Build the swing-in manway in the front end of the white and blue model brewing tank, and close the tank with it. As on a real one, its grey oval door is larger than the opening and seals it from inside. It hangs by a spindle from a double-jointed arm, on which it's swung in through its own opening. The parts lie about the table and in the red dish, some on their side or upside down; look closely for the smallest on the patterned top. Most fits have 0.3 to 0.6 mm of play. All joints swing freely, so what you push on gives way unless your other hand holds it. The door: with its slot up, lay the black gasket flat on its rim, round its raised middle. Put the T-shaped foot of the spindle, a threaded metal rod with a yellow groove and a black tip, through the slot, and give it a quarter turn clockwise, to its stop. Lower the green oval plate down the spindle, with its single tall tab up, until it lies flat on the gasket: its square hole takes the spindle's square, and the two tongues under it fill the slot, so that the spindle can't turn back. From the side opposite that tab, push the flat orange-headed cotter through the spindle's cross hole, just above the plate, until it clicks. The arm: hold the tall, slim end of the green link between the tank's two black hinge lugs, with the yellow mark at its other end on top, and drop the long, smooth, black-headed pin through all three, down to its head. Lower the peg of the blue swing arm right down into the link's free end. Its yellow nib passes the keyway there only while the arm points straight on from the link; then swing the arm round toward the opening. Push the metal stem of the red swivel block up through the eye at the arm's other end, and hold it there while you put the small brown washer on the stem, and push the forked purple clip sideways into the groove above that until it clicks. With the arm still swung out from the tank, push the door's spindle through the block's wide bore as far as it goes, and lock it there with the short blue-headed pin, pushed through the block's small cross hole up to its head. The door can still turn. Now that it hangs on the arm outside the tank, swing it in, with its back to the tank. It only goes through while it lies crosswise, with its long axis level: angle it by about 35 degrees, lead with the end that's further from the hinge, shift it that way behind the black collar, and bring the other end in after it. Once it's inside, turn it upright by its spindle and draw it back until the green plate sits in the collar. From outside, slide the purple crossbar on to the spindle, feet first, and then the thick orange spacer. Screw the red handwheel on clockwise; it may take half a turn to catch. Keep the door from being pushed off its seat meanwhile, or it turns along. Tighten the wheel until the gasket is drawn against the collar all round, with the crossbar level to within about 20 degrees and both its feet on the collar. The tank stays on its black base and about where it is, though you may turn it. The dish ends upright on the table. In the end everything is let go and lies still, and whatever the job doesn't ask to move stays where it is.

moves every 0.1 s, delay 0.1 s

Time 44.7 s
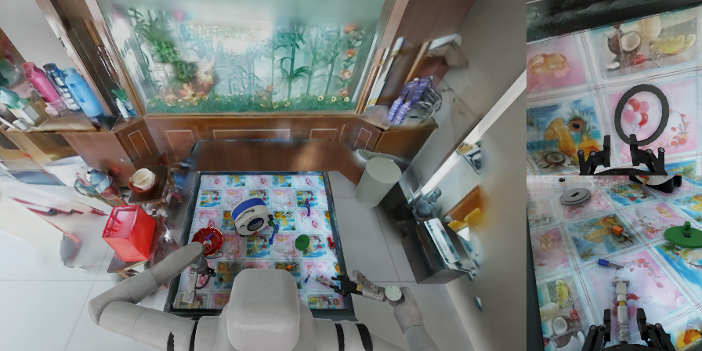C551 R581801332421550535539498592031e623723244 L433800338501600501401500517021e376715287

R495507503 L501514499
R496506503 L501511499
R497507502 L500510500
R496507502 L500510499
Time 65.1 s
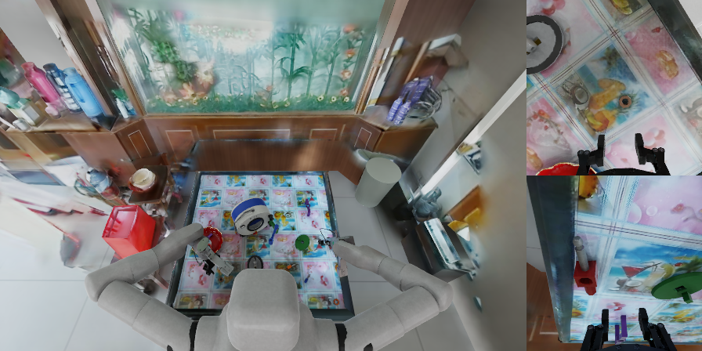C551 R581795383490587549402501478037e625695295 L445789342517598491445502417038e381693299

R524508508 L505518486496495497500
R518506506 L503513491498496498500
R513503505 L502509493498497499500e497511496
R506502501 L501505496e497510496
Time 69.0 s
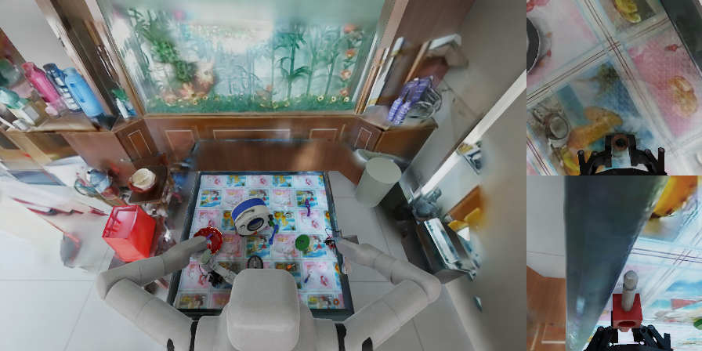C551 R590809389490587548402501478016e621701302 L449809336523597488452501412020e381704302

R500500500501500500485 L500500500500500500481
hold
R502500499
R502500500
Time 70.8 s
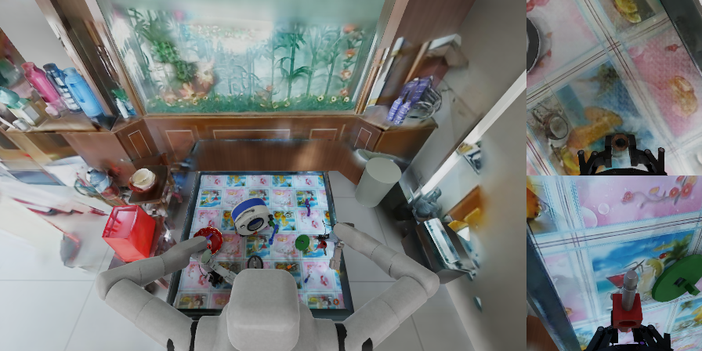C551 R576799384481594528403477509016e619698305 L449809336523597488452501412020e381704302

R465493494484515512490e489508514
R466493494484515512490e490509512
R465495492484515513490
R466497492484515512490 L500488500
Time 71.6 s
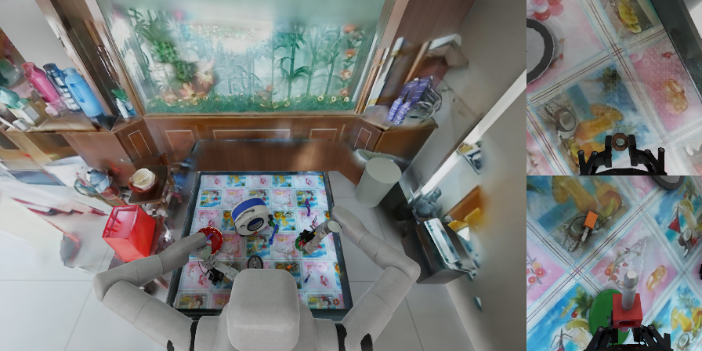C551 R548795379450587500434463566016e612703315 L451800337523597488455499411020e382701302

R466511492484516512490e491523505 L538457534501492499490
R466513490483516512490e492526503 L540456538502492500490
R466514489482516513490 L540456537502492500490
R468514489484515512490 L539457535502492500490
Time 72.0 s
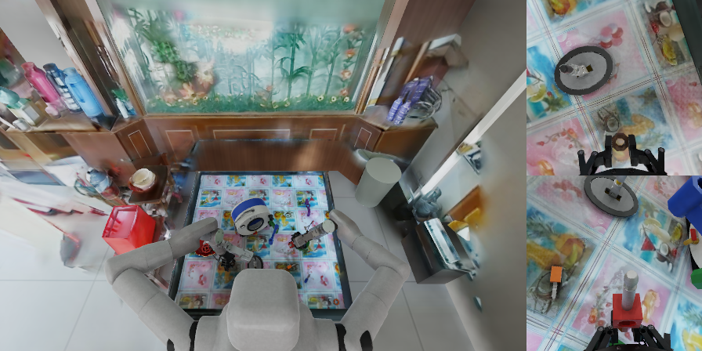C551 R535799377434575495460471587016e608711317 L466784349524597491467499406020e389696312

R469513490485514512490 L538458534502492500490
R471511491486513511490 L535462531501493499490
R474510492487512509490 L532465528501494499490
R477508494489510508490 L528470524501494500490
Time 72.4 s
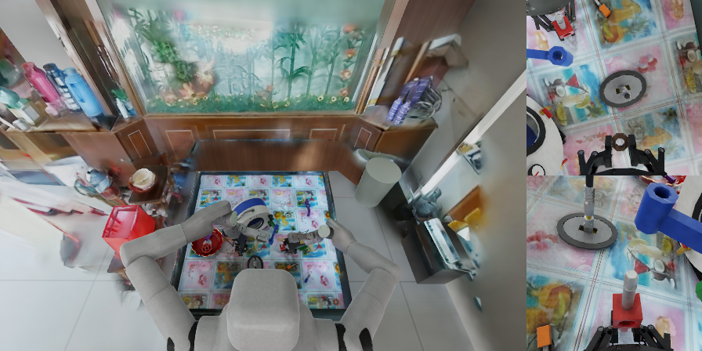C551 R523803374421562496483485597016e605719318 L480769361525597494478500402020e400690322

R480507495491509508490 L525472521502495500490
R483505496492507506490 L520477517501496499490
R486505495493506505490 L517481514501497499490
R488502497496504504490e498512496 L512486510500497500490
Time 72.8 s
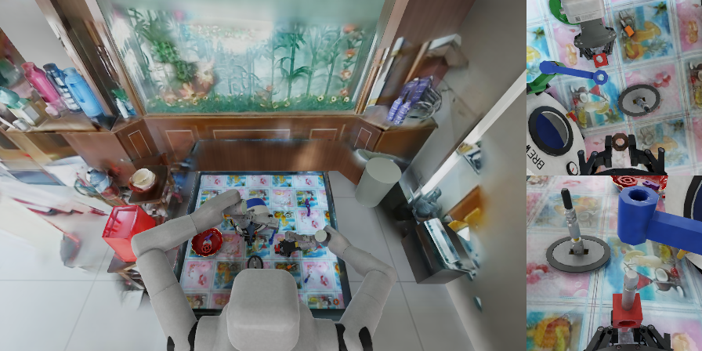C551 R516805372415553498496497600016e604724317 L489759368525597497485500401020e408686327

R492502498497503503490e499510496 L510489507e511487502
R494500498498502502490 L505493505e506489500
R497500499 L500497504
R498498500
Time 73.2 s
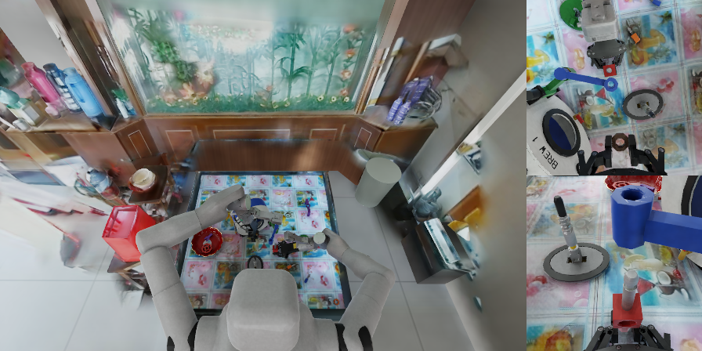C551 R514806372414550500500501600016e603727316 L492756370525597497487500401020e412683328

R498498501
R498498501
R499498501
R499498501
R499498502
R499499502
R499499502
R498498501
R498498500
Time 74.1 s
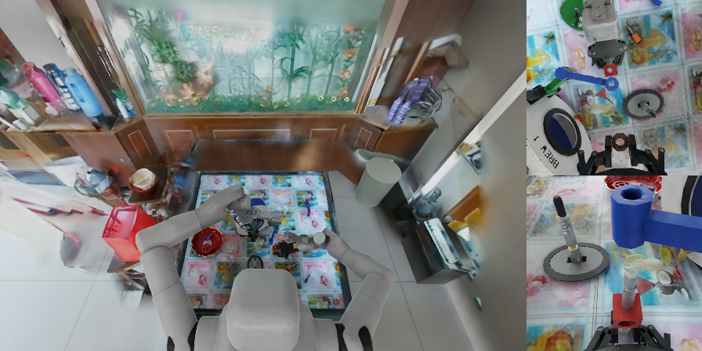C551 R513806372414550500500501600016e603727316 L492756370525597497487500401020e412683328

R498498500
R498498501
R498498501
R498498501
R498498501
R498498501
R498498501
R499499501
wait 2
R496499500
R494499500
R493500500
R492500500
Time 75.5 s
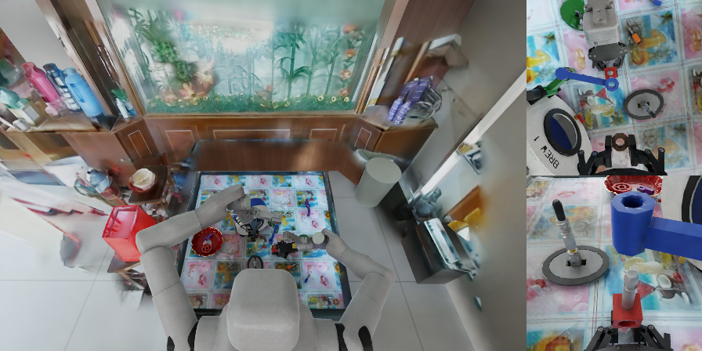C551 R512806372413550500500501600016e603727316 L492756370525597497487500401020e412683328

R492500500
R493500500
R493499500500499501490
R492499500
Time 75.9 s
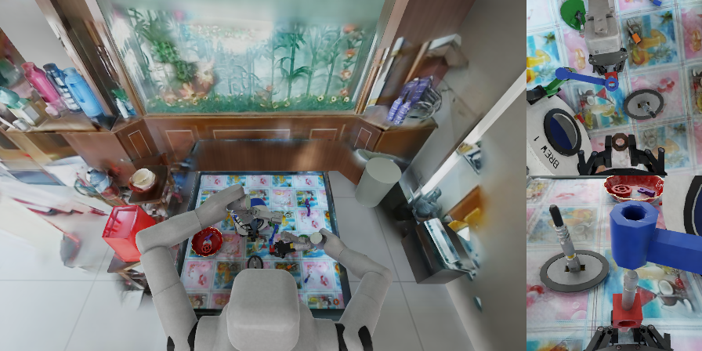C551 R509806372413550500500501600016e601728317 L492756370525597497487500401020e412683328

R493499500
R496499499
R499498500
R500497500
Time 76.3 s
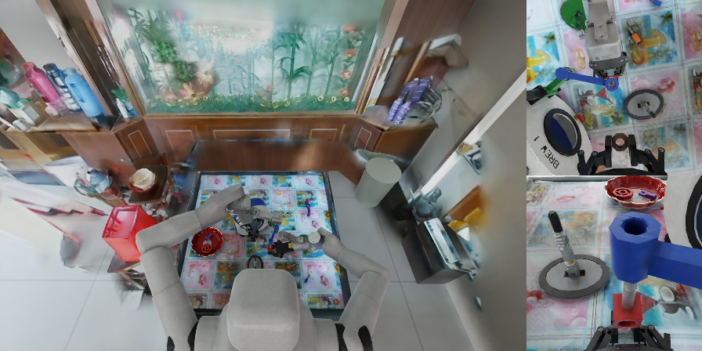C551 R507806372413549499500501600016e601728317 L492756370525597497487500401020e412683328

R501496501
R501494502
R501492502
R501491502
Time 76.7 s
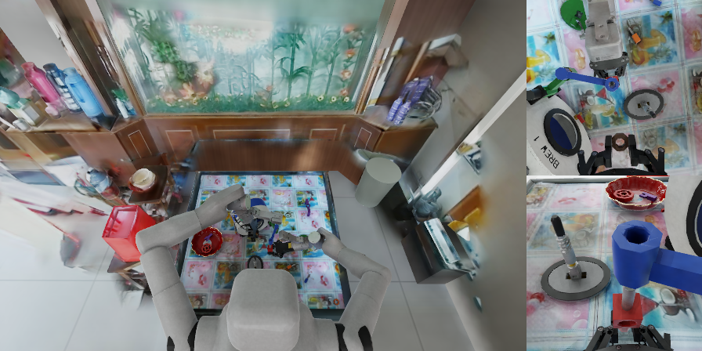C551 R507804371413549499500501600016e601728317 L492756370525597497487500401020e412683328

R501491502
R501492502
R501492502
R501492502
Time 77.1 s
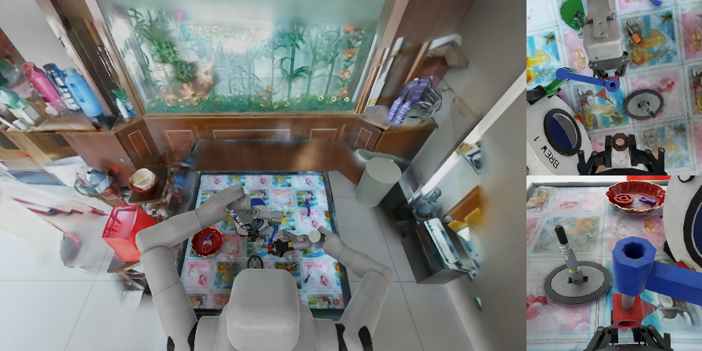C551 R507801371413549499499501600016e602726317 L492756370525597497487500401020e412683328

R501492502
R501492502
R501492502
R501492502
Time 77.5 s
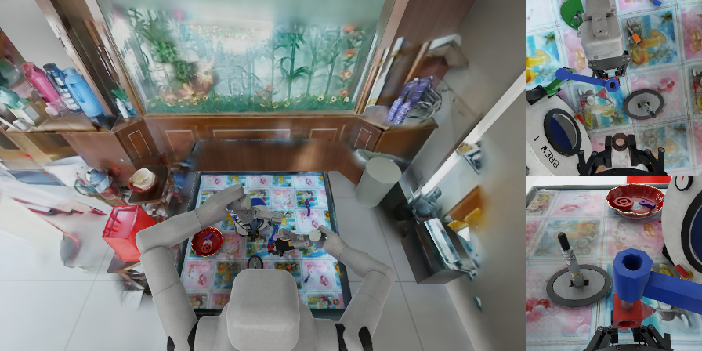C551 R507799371413549499499501600016e603725317 L492756370525597497487500401020e412683328

R501492502
R502492502e505500496
R502492502e504500496
R501493499
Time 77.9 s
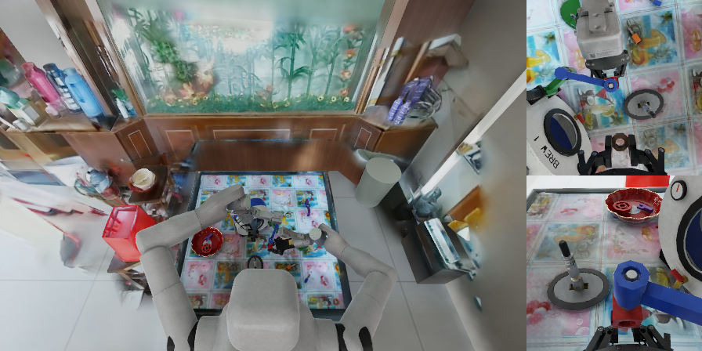C551 R507796372413549500500500600016e604724316 L492756370525597497487500401020e412683328

R501494498
R501493501
R501492502
R501492501
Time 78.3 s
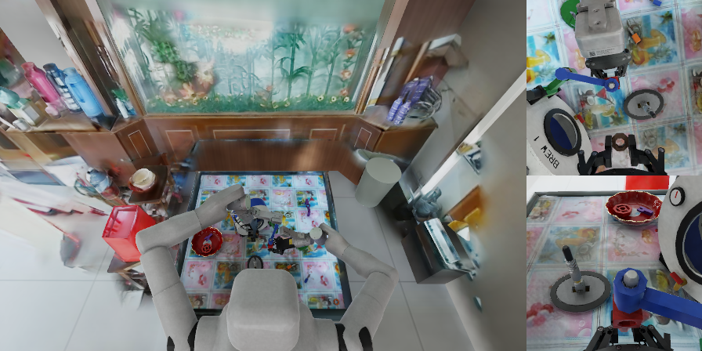C551 R507794372413549499500501600016e605724316 L492756370525597497487500401020e412683328

R501492501
R501495501
R501497501
R501498500
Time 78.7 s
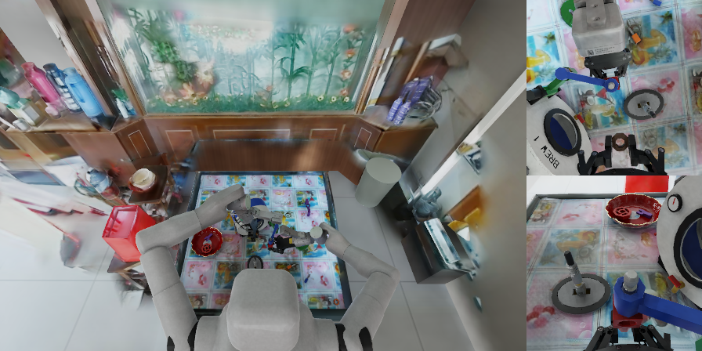C551 R507792372413549499500501600016e606723315 L492756370525597497487500401020e412683328

R501499500
R501499501
hold
L513505500500503500490
L525510500500506500490
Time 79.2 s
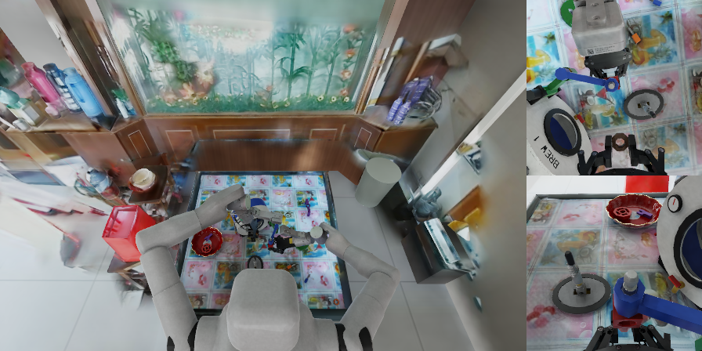C551 R507791372413549499500501600016e606722315 L493756371525597497487501401020e413683328

L530513499500507500490
L528513500500506500490
L524511501500505500490
L520509500500504500490
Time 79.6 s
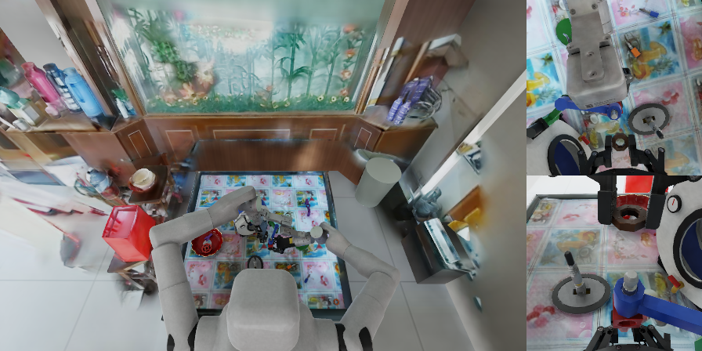C551 R507791372413549499500501600016e606722315 L504760370525597495478501402020e421685332

L514507500500503500490e516496504
L510505500e513494502
L502503502
hold
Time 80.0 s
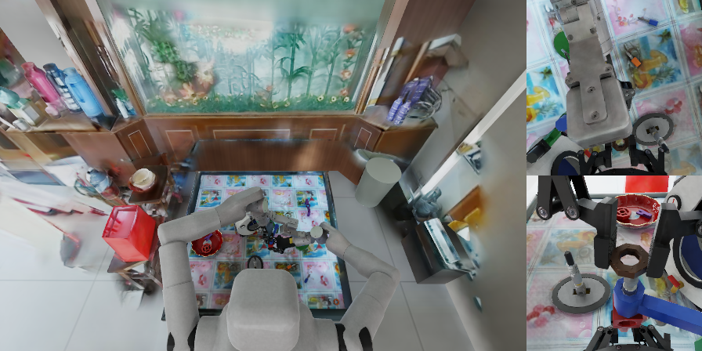C551 R507791372413549499500501600016e606722315 L510762370526597494475501403020e427684334

hold
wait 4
L500503501
L500505501
L500507500
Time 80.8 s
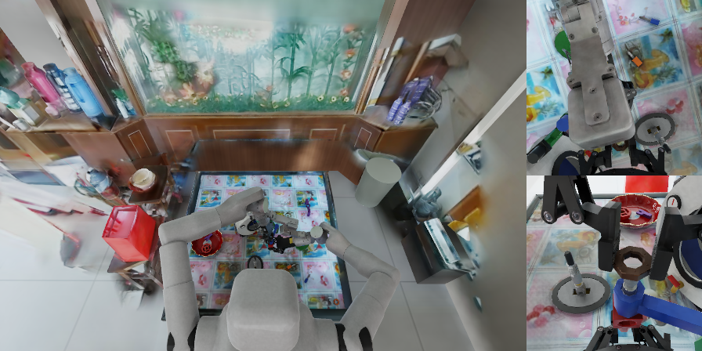C551 R507791372413549499500501600016e606722315 L510763371525597494475501403020e427684334

L500508500
L500508500e504499501
L499508499e504498501
L499506500
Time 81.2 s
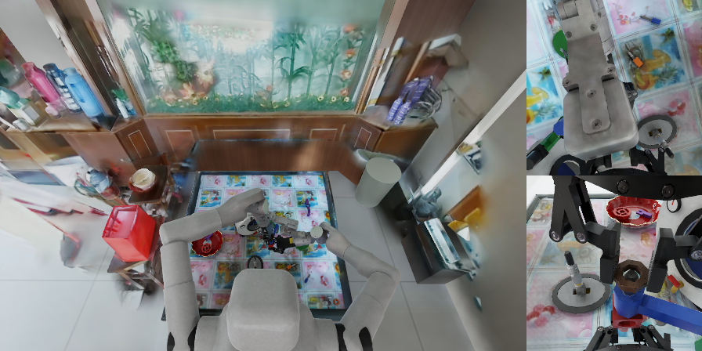C551 R507791372413549499500501600016e606722315 L510766371526597494475501403020e428685335

L500507499
L500508499
L499508499
L500504499
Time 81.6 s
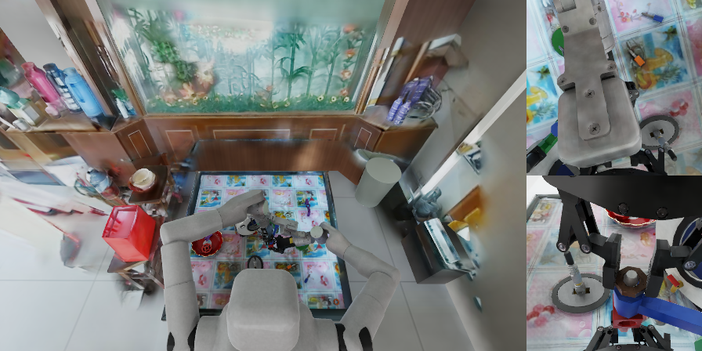C551 R507791372413549500500501600016e606722315 L510768371525597494475501403020e428685335

L500502499
hold
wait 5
L500499499499500501517
L499498500499500501517
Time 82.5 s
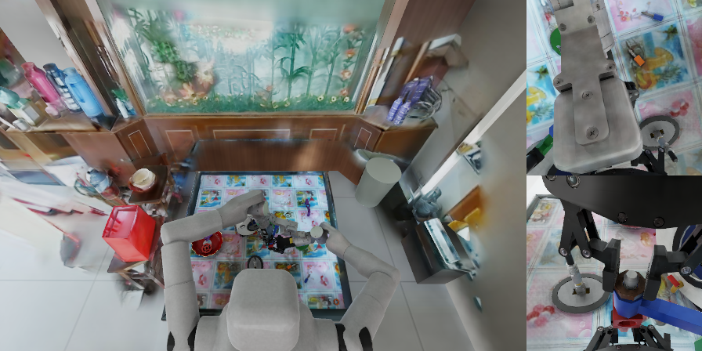C551 R507791372413549499500501600016e606722315 L510769371525597494475501403021e428686335

L499499500500500500514
hold
L498491501
L496483501
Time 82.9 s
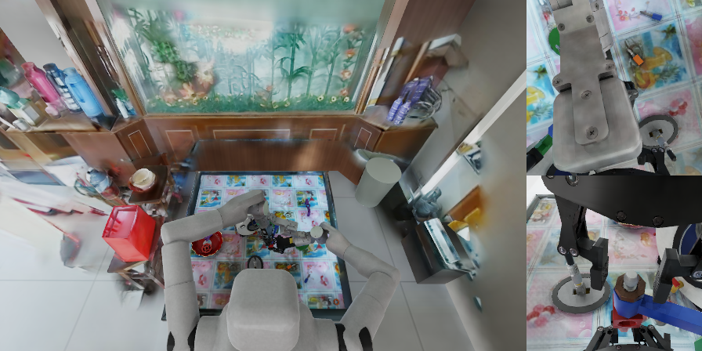C551 R507791372413549499500501600016e606722315 L509768370524597493475500403035e428685335

L482481506501495498500
L469483508501490496500
L450487512501484495500
L441488513502480493500
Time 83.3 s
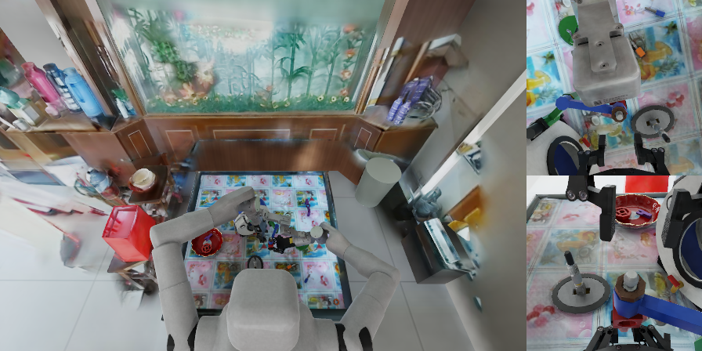C551 R507791372413549499500501600016e606722315 L500763373528596496484501401035e419684331

L435492514502478493500
L436496513501479493500
L437506512501478493500e454525464
L437516512501477494500e459530464
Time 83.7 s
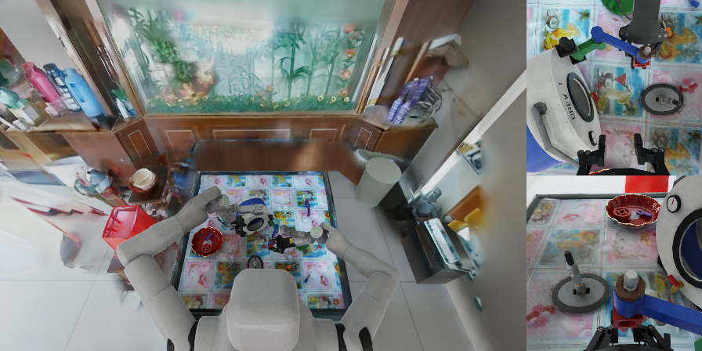C551 R507791372413549499500501600016e606722315 L475760380537593509514504401035e398688319

L443528509501478494500
L446534509501479495500
L450540507500481496500
L454541507500482496500
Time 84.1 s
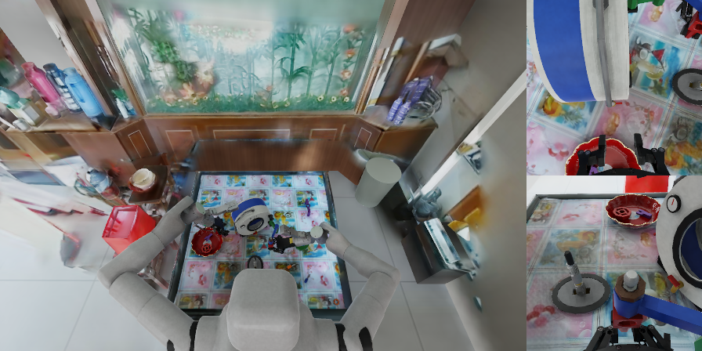C551 R507791372413549499500501600016e606722315 L452772386539589523543504410035e385698307

L459538506500483497500
L462535506500485497500
L468530506500487497500e495517490
L470527505500488498500e496516491
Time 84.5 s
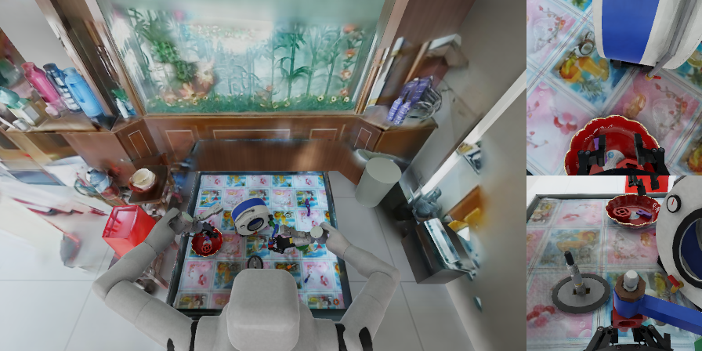C551 R507791372413549499500501600016e606722315 L437786389537587532562502422035e381705301

L477522503500491498500
L480518502500492499500
L485512503500494499500
L490508502500496499500
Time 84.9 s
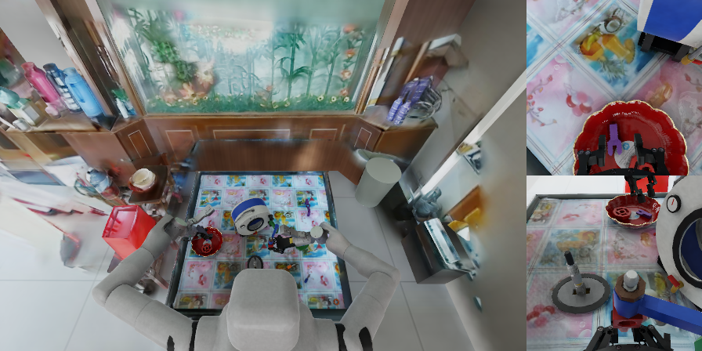C551 R507791372413549499500501600016e606722315 L428795391534587536572501430035e380709299

L495504501
L498501501
L499499501
L499499501
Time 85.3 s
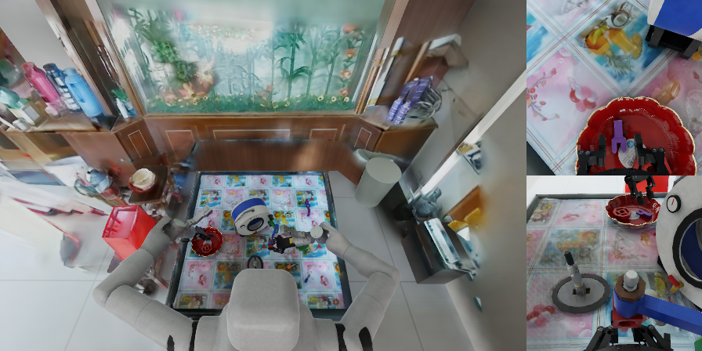C551 R507791372413549499500501600016e606722315 L426796391534587537573500432036e380710299

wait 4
L501508502500500500490
L502516504500500500490
L504519503499500500493
L503513500
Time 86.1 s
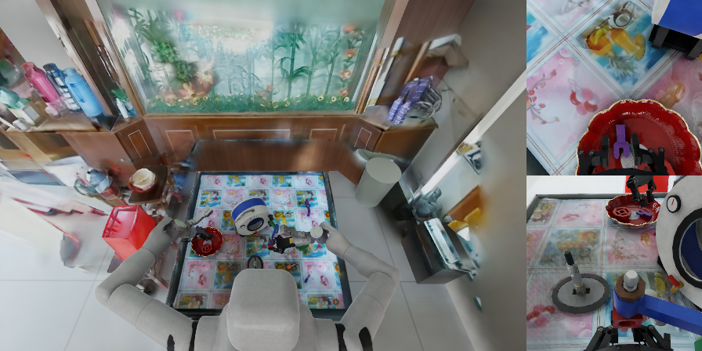C551 R507791372413549499500501600016e606722315 L427800393534586538574500432027e381711300

L502510500
L501510501
L502511501
L502509500
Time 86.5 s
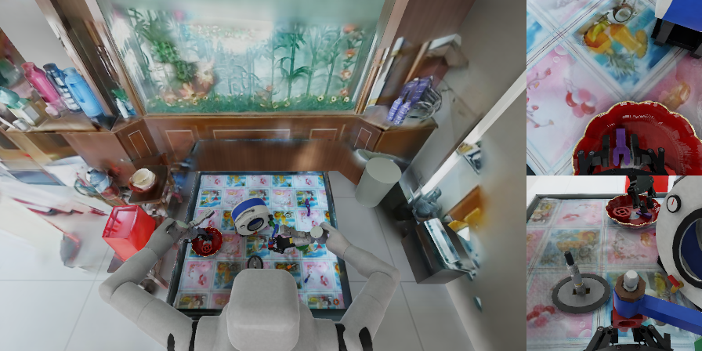C551 R507791372413549499500501600016e606722315 L428804393534586537574500432026e382712302

L502508500
L501507500
L501506501500500500492
L502506501500500500492
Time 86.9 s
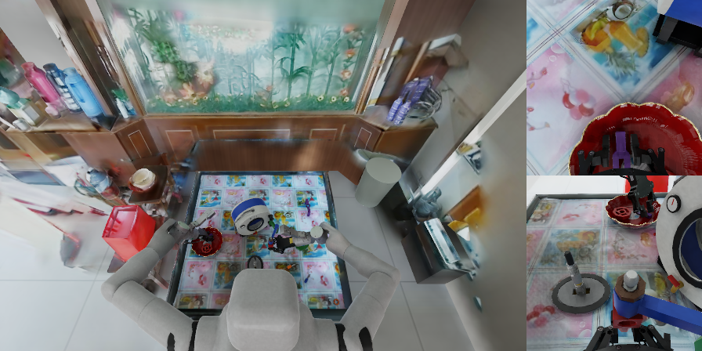C551 R507791372413549499500501600016e606722315 L428806394534586537574500432025e383713303

L502505500500500500492
L501503499
hold
hold
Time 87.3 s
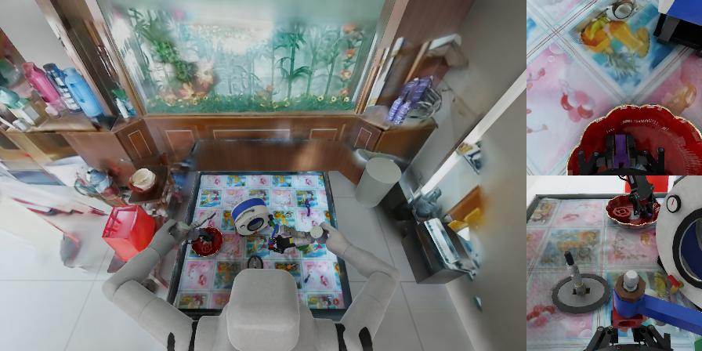C551 R507791372413549499500501600016e606722315 L429807394534586538574500432017e383714304

hold
hold
L500501500499500501484
L500500500500500501484
L500499500500501500490
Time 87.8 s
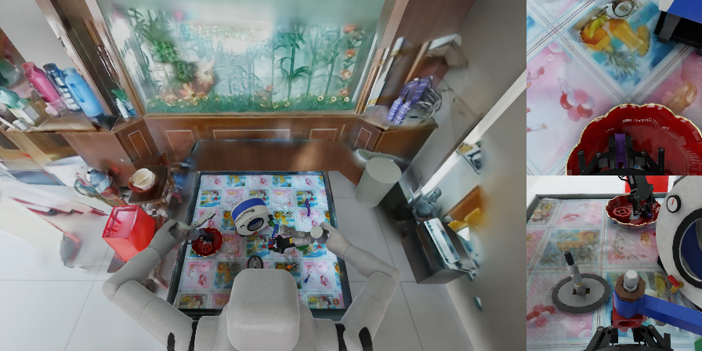C551 R507791372413549499500501600016e606722315 L428808394534587537574500433011e383714304

L500500500500501500490
L499500501500500500490
hold
hold
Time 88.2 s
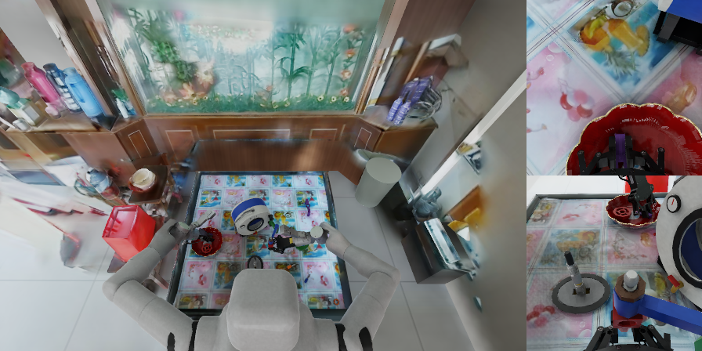C551 R507791372413549499500501600016e606722315 L428808394534587537573500432011e383713304

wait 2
L501487500
L501474500
L502458501
L503450502
L515444499502503500490
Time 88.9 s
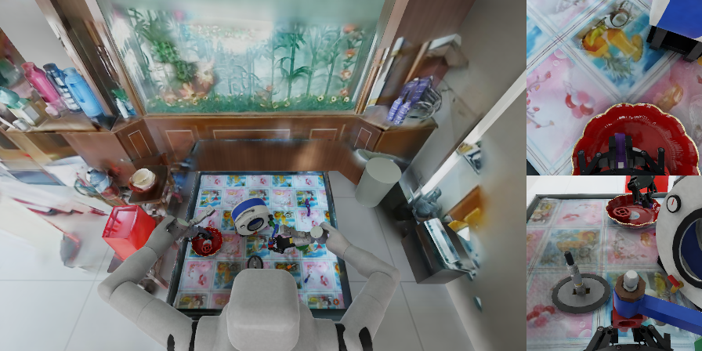C551 R507791372413549499500501600016e606722315 L429797393534587536573499432011e381710301

L525442495502506500490
L541450490501512500490
L550461487501516500490e503498506
L558470484501518500490e506501512
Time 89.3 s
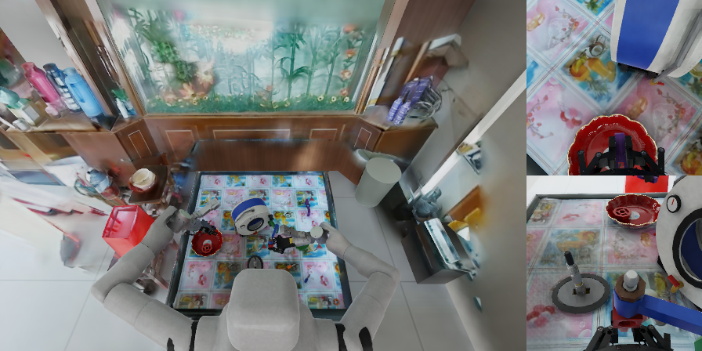C551 R507791372413549499500501600016e606722315 L440778389537587532565500424011e381705300

L560476482501517499490
L561478480501517500490
L560477481501517500490
L560477482501517500490
